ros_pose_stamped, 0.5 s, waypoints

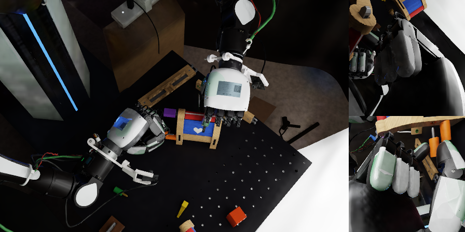R 395 21 52, -1 61 -79, 23 -77 -59, 11, tips 38 89 68, 39 52 72, 23 75 4, 40 72 -8, 55 70 -19. L 458 105 121, -32 -46 -83, 67 -73 14, 16, tips 18 -91 79, 18 -48 81, 14 -73 18, 31 -73 7, 48 -74 -3. Camera 647 -201 913, -28 30 -91, 73 68 0
right_pose: {position: {x: 0.3954, y: 0.0214, z: 0.0521}, orientation: {x: -0.941, y: -0.111, z: -0.035, w: 0.319}}
right_gripper: {position: 0.0113}
right_thumb: {thumb_x: 0.0383, thumb_y: 0.0892, thumb_z: 0.0678}
right_index: {index_x: 0.0392, index_y: 0.0525, index_z: 0.0722}
right_middle: {middle_x: 0.0230, middle_y: 0.0745, middle_z: 0.0041}
right_ring: {ring_x: 0.0400, ring_y: 0.0722, ring_z: -0.0077}
right_little: {little_x: 0.0551, little_y: 0.0705, little_z: -0.0195}
left_pose: {position: {x: 0.4583, y: 0.1055, z: 0.1211}, orientation: {x: 0.899, y: 0.326, z: -0.238, w: 0.167}}
left_gripper: {position: 0.0156}
left_thumb: {thumb_x: 0.0183, thumb_y: -0.0914, thumb_z: 0.0792}
left_index: {index_x: 0.0177, index_y: -0.0477, index_z: 0.0813}
left_middle: {middle_x: 0.0142, middle_y: -0.0731, middle_z: 0.0176}
left_ring: {ring_x: 0.0308, ring_y: -0.0735, ring_z: 0.0074}
left_little: {little_x: 0.0477, little_y: -0.0736, little_z: -0.0030}

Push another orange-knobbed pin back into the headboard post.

right_pose: {position: {x: 0.3976, y: 0.0251, z: 0.0504}, orientation: {x: -0.942, y: -0.107, z: -0.029, w: 0.318}}
right_gripper: {position: 0.0019}
right_thumb: {thumb_x: 0.0383, thumb_y: 0.0898, thumb_z: 0.0680}
right_index: {index_x: 0.0392, index_y: 0.0522, index_z: 0.0723}
right_middle: {middle_x: 0.0233, middle_y: 0.0746, middle_z: 0.0044}
left_pose: {position: {x: 0.4554, y: 0.1032, z: 0.1194}, orientation: {x: 0.898, y: 0.326, z: -0.245, w: 0.167}}
left_gripper: {position: 0.0000}
left_thumb: {thumb_x: 0.0183, thumb_y: -0.0920, thumb_z: 0.0793}
left_index: {index_x: 0.0177, index_y: -0.0479, index_z: 0.0813}
